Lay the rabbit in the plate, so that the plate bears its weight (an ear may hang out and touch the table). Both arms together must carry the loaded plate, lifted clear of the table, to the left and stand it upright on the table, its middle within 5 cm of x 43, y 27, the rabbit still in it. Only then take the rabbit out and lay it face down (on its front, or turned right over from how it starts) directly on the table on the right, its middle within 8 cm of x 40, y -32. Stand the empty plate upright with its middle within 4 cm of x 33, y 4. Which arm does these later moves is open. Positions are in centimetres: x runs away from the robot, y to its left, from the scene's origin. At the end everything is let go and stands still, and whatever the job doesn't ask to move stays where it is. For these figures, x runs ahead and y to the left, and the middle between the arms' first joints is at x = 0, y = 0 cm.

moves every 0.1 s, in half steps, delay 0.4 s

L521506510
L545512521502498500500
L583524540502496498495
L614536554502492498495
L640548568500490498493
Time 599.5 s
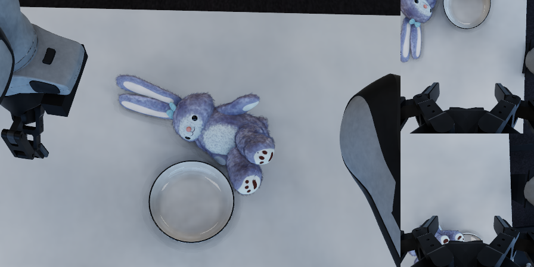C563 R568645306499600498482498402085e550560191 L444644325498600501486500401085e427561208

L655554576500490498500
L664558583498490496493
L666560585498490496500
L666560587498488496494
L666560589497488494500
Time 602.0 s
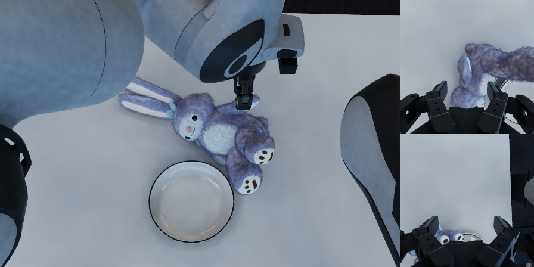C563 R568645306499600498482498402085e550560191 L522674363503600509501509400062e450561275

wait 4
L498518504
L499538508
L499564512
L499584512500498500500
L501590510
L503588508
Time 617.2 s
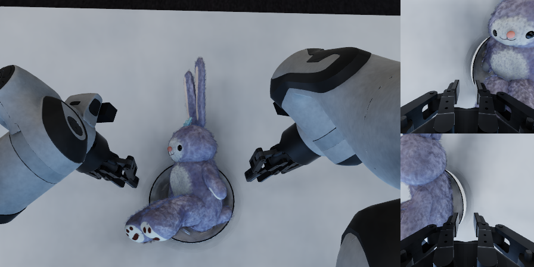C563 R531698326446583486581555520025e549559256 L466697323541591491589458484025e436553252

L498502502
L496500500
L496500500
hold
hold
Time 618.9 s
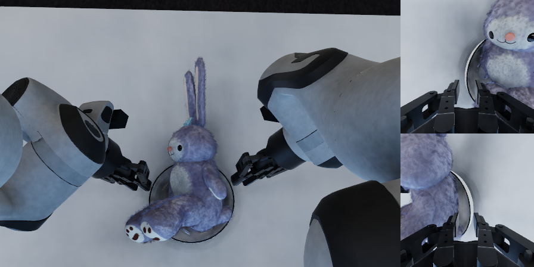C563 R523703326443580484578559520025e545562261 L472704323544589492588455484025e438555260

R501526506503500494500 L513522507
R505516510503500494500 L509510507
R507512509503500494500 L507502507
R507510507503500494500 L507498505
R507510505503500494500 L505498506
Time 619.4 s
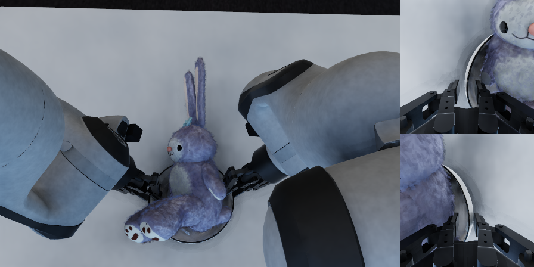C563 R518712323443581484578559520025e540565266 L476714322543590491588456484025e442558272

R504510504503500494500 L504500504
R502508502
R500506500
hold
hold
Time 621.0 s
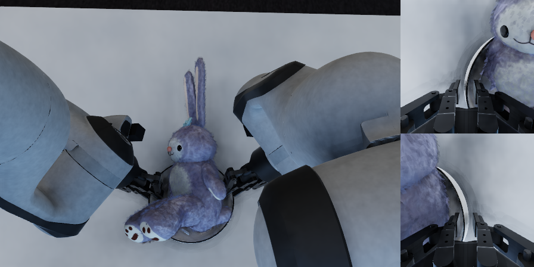C563 R518714324446583485580556521017e538566267 L477715323543590492588456484017e442559274

R500498500498502500491 L499500494498502500491
L499500494
L499500494
L499502492
L499502492
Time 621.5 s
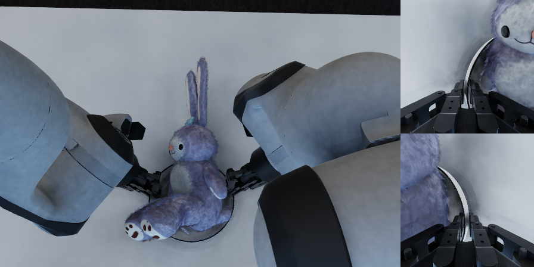C563 R518714324446583485580556521009e538566267 L477715324543590492588456483009e442559274

R500480500 L499484492
R500464500 L499468492
R496442502 L493446495
R489418507 L488426499
R472408517 L471420507502496500491
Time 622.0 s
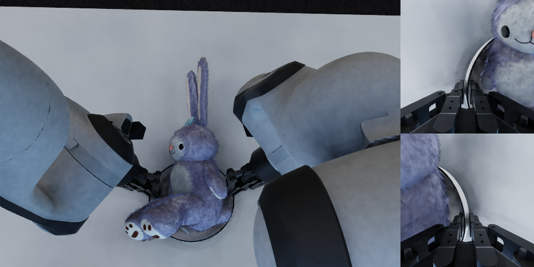C563 R518714324446583485580556521009e538566267 L477715324543590491588456483009e442559274

R458406523503498506491 L457422513
R437424533503496506491 L438438519504494500491
R424440542503494506491 L422456526504494500491
R409456552500494504491 L409474536504494500491
R400468561498492504491 L400484543502494500491
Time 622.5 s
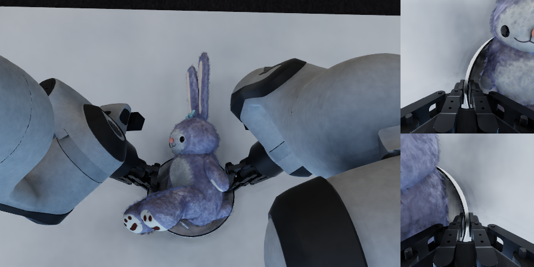C563 R517709325447584485581555520008e540564264 L476708325543590489588456484008e440557268

R397476569498492504491 L397490551502494500491
R395482575498492504491 L397494557
R398486577498494504491 L398498561502496500491
R400488579498494502491 L398502563502496500491
R400490579498494502491 L400504565
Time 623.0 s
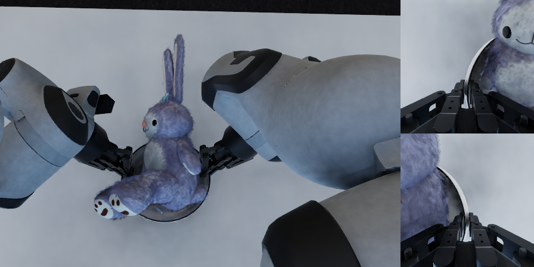C563 R503702332447583485580555522009e538564262 L462701331543590491589456486008e436555263

R398488581498494502491 L399504567504496498491
R402488581498494502491 L402504567
R404488579498494502491 L404502564
R411490574498496502491 L412504562502498498491
R419490569498496502491 L420504557
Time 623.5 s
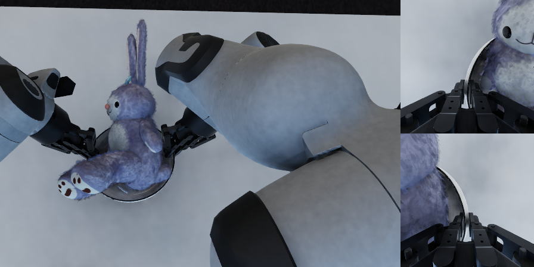C563 R485702343447583483579555525009e530570268 L444701340542590493590457490008e431556267

R434502559 L435516549
R447510552 L448526542
R466526540 L467540532
R479536530 L480550524
R489534525 L488550519
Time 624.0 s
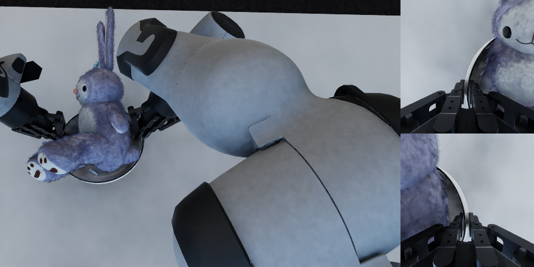C563 R469702353448583482579555528009e523578274 L428701349543590494590457493008e426559275

R493530525 L494546519506500497491
R493520527501500506491 L494536521508500499491
R493514529503500508492 L494528521510500499491
R493508529503500508492 L494522523510500501491
R493504529505500508492 L494518523510500501491
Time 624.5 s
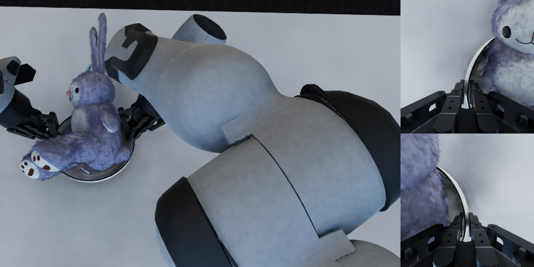C563 R464710355450584480579554528008e519584278 L423709351543590492590456494008e424563283

R493498529505500508491 L494512523510500501491
R495498527505500508491 L494510521510500501492
R495498525505500508491 L494510521510500501492
R495498525505500508491 L494510521510500501492
R495498525505500508491 L494510521510500501492
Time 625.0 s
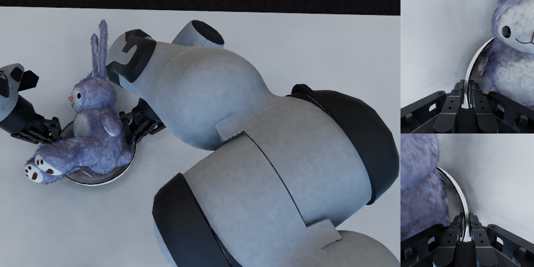C563 R464714355450584478579554527008e518587280 L423714351544589491589455495008e423566287

R495498525505500508491 L494510521510500501492
R494498521503502508491 L496510517508502503492
R496498515 L495508513506502503492
R497500510 L497508506
R497498506 L496508502
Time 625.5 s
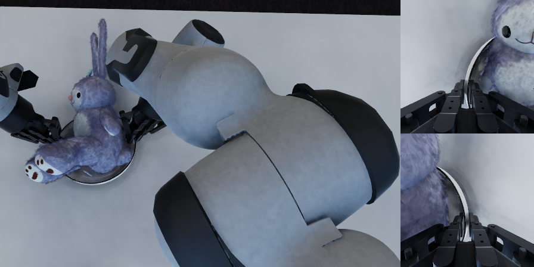C563 R463714356449584479579555528008e519588281 L423714352545589493589455494008e423566287

R496498504 L496508500
R496498504 L498508500
R496498504 L498508500
R496498504500500500515 L498508500502500502516
R496498504500500500515 L498508500502500502516
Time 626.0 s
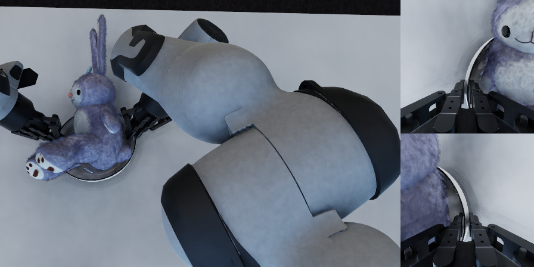C563 R463714358447582480577557528009e520588282 L422714354544590495589455493008e423566288

R496498502500500500515 L498508500502500502515
R499504494500500498507 L500502502502500500506
R498508484 L503494506
R498508480 L505490508
R498506484 L505490508
R501502488 L503490506
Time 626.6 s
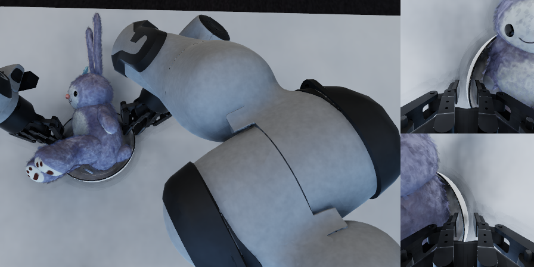C563 R463713361446582481577557528024e520589283 L422716353543590494590456492024e423567289

R503500490 L500490504
R505498493 L500490502
R508498495 L500492502
R518478502 L500494500
R531458507 L502498498
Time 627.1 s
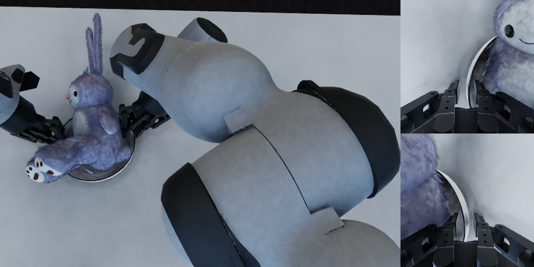C563 R462714360446582480577557528024e520589283 L422716353544590495589456492023e423567289

R549422505498504502500 L502500496
R562390499497508506500 L502500496
R566360475492522519517 L502500496
R565340449487534532517 L502500496
R555336428482542542527 L504500496
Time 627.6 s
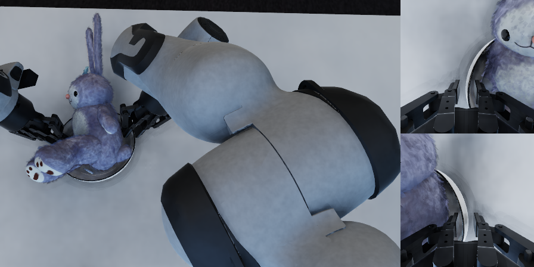C563 R464713360446582481577557528024e521587282 L422715354543590496590456492023e423567288

R545338415483548546519 L504500496
R523368417485544546517 L502500496
R502396425486540542509
R484436441491528533508
R474468461495520527500
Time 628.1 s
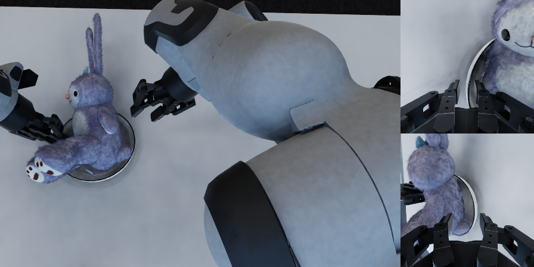C563 R474692359434574490574567511047e531574274 L422715354544590496590456492023e423567288

R480484478500510516500
R487492493503506510500
R496490502505502506500
R499486506507500505500
R499484506507500505500
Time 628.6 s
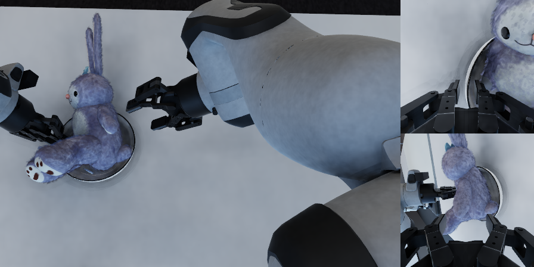C563 R473678349419559501558580489062e539563262 L422715354544590495589456492023e423567288

R499484506507500505500
R498486504504500504500
R498490502
R498494500
hold
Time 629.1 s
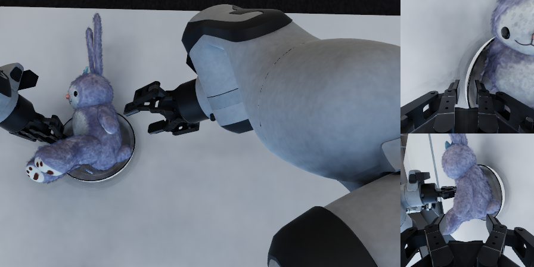C563 R473679348418557503557582487062e539563261 L422715354544590495589456492023e423567288

hold
hold
hold
hold
hold
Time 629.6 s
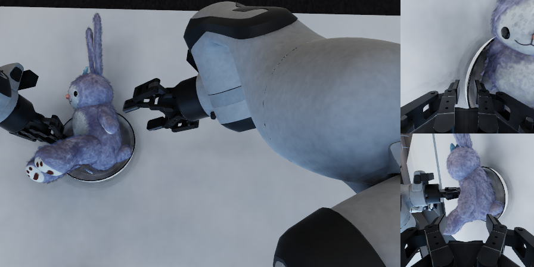C563 R472677348417556504555583489062e540563261 L422715354544590495589456492023e423567288

hold
R482512502502498500500
R466524504
R444540506504496500500
R429556510504494498500
R421564514502496496500
R420566521
R432558523
R444550524
R462536524
R476526523
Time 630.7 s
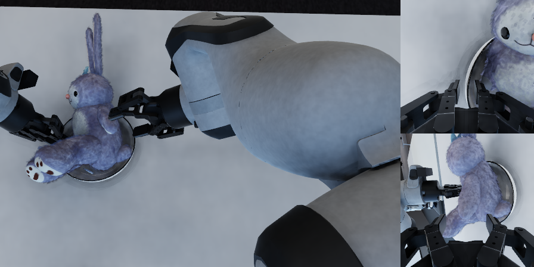C563 R464682346417555503555583491062e537565264 L422715354544590495589456492023e423567288

R484518522
R488514519
R488514517
R490514517
R490514515
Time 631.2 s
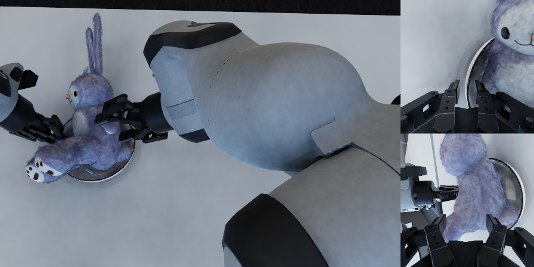C563 R457687347417556502556583491062e532569268 L422715354544590495589456492023e423567288

R491512511
R495508507
R500504502
hold
R506496499
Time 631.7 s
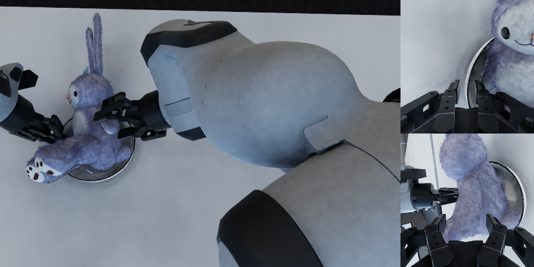C563 R456688349417556502556582491062e531570269 L422715354544590495589456492023e423567288

R504494500
R502494498
R500494496
R500494496
R500494496
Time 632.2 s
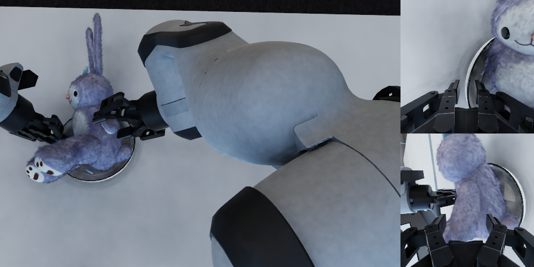C563 R455689350418557503556582492062e530571270 L422715354544590495589456492023e423567288

R502494496
R502494496
R502494496
R502496496
R502498496
R504500496
R504500496
R504500496
R502500496500498502460
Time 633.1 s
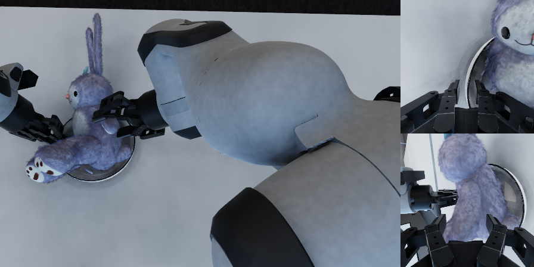C563 R455689350418557503556582492062e530571270 L422715354544590495589456492023e423567288

R502500496500498502460
R502498498500498502460
R500498498500498502460
R500498500500498502460
R500498498500498502461
R500498498500498502462
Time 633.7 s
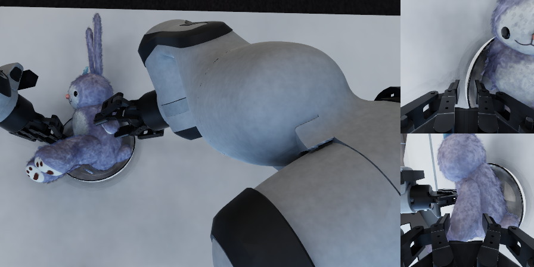C563 R455689349418557503556582492046e531571270 L422715354544590495589456492023e423567288

R500498500500500500463
hold
hold
hold
hold
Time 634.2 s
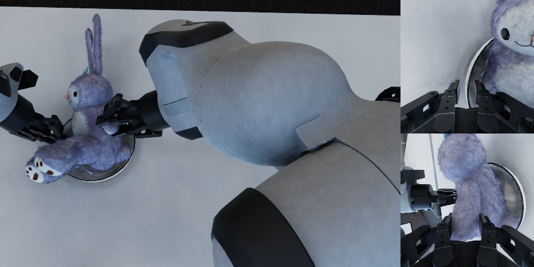C563 R455689349417556502556582492037e531570269 L422715354544590495589456492023e423567288

R508478501
R516456502
R542424498499498488490
R565400491498498478490
R596398474494500458490
R614408460492502443490
R625424449493502430490
R627436442494504426490
R623444445496504424490
R621448447498506424490
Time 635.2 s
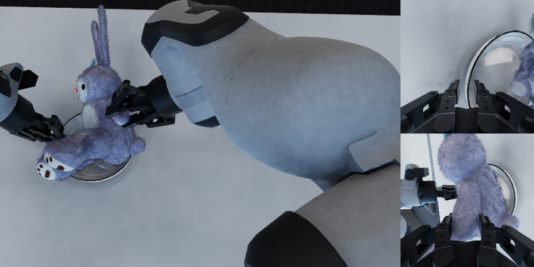C563 R465677348424566498565575493037e537564261 L422715354544590495589456492023e423567288

R619454449498504426490
R620458451498504426490
R622470453498504428490
R622478457498504428490
R618492459500502428490
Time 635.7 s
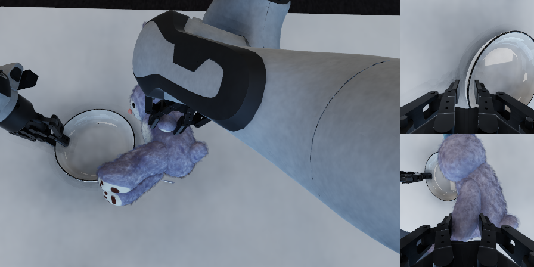C563 R489666338463593491593536493037e548555244 L422715354544590495589456492023e423567288

R617500461500502426490
R615514464502500425490
R613522466502500425490
R613534468502498425490
R613546470502498425490
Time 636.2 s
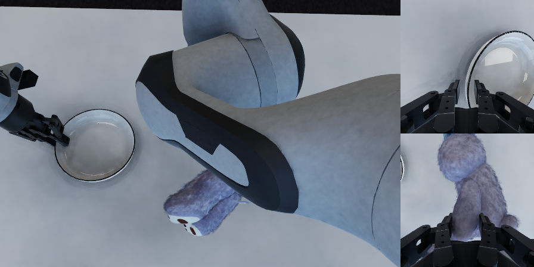C563 R513662326510598485599489495037e553553235 L422715354544590495589456492023e423567288

R612558472500496426490
R610566472500496424490
R604568475500496426490
R598568480500494428490
R583566487501494438490
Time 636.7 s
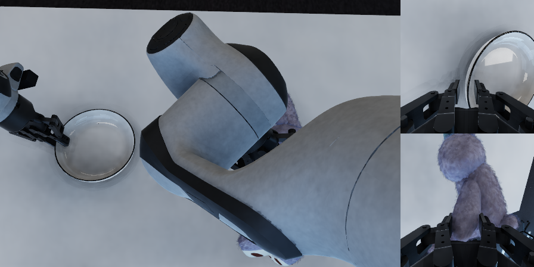C563 R537667315554582481583445499037e551554236 L422715354544590495589456492023e423567288

R568564495502494445490
R543558506506494461490
R522554516507494473490
R505538524508494485490
R495522527509494491490
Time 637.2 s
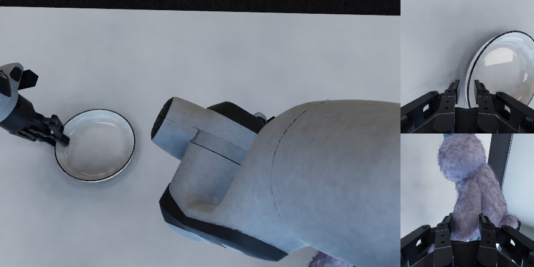C563 R558678305584550479552415505037e543557248 L422715354544590495589456492023e423567288

R489512531510496495490
R485508534510496497490
R485506534510496497490
R485506532510496497490
R487508528508496497490
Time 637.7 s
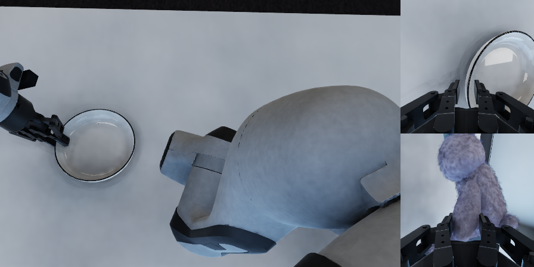C563 R564685302590538479540409507037e538561257 L422715354544590495589456492023e423567288

R490508517506498497490
R495508509
R500504502
hold
hold
